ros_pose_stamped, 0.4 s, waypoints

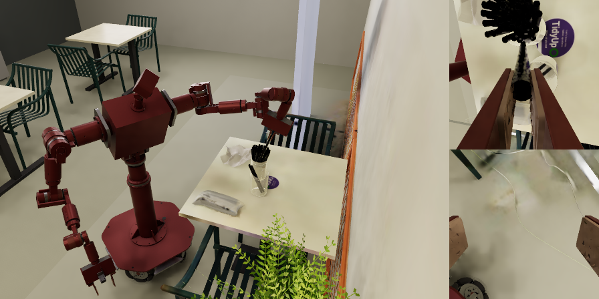R 473 -413 -216, 42 0 -91, -1 -100 -1, 74. L 546 544 328, -31 -5 -95, 83 48 -29, 8. Base. Head 44 49. Camera 1604 -523 1266, -67 49 -56, 59 81 0
right_pose: {position: {x: 0.4731, y: -0.4133, z: -0.2164}, orientation: {x: -0.977, y: 0.007, z: -0.213, w: 0.002}}
right_gripper: {position: 0.0740}
left_pose: {position: {x: 0.5463, y: 0.5440, z: 0.3282}, orientation: {x: -0.499, y: -0.852, z: 0.101, w: 0.121}}
left_gripper: {position: 0.0082}
base: {forward: 0.0000, left: 0.0000, turn_left: 0.000}
head: {pan: 0.773, tilt: 0.850}

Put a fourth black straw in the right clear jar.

right_pose: {position: {x: 0.4728, y: -0.4134, z: -0.2165}, orientation: {x: -0.977, y: 0.007, z: -0.212, w: 0.001}}
left_pose: {position: {x: 0.5483, y: 0.4742, z: 0.3385}, orientation: {x: -0.661, y: -0.749, z: -0.010, w: 0.057}}
left_gripper: {position: 0.0030}
head: {pan: 0.771, tilt: 0.849}
